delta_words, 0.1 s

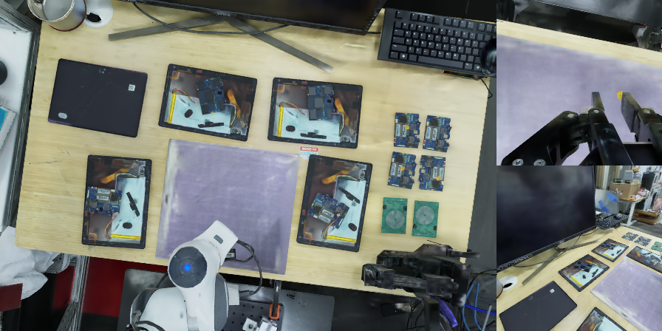R -90 1053 -235, 4 99 -16, -100 3 -6, 25. Camera 1103, 0 100 -1, 100 0 0

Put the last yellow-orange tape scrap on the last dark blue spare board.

R left 17 down 15 near 8 tipaway 1 ccw 4 tipleft 1 close 1
